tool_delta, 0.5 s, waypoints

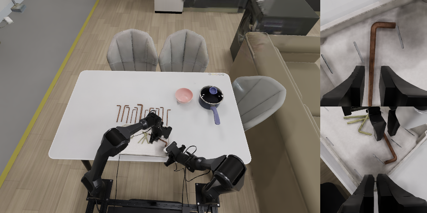R 51 992 341, -48 72 50, 72 0 70, 2. L -16 1024 448, 7 100 -4, -45 -1 -89, 19. Camera 1045, 0 83 56, 100 0 0

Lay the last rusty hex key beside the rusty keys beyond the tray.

R498500500500499500501 L500500509500500500498
